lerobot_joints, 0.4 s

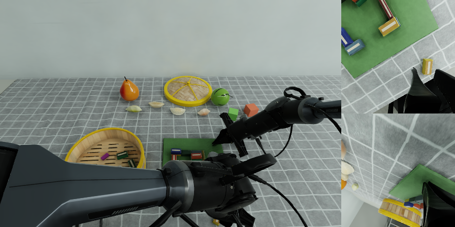R joints 6 117 -66 53 46 33, 382 -130 19, 10 60 -79, -89 -30 -34, 0. L joints -71 112 -80 11 53 -44, 166 -78 46, 15 -9 -98, -54 -84 0, 32. Camera 4 27 507, 73 -1 -68, -1 -100 0
{"right_j1.pos": 5.6, "right_j2.pos": 116.9, "right_j3.pos": -66.1, "right_j4.pos": 52.8, "right_j5.pos": 46.1, "right_j6.pos": 32.9, "right_grip.pos": 0, "left_j1.pos": -70.6, "left_j2.pos": 111.6, "left_j3.pos": -79.8, "left_j4.pos": 10.8, "left_j5.pos": 53.2, "left_j6.pos": -44.5, "left_grip.pos": 32}

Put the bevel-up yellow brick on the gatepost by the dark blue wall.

{"right_j1.pos": 5.6, "right_j2.pos": 116.9, "right_j3.pos": -66.1, "right_j4.pos": 52.8, "right_j5.pos": 46.1, "right_j6.pos": 32.9, "right_grip.pos": 0, "left_j1.pos": -71.8, "left_j2.pos": 115.7, "left_j3.pos": -82.6, "left_j4.pos": 10.4, "left_j5.pos": 52.6, "left_j6.pos": -45.3, "left_grip.pos": 32}
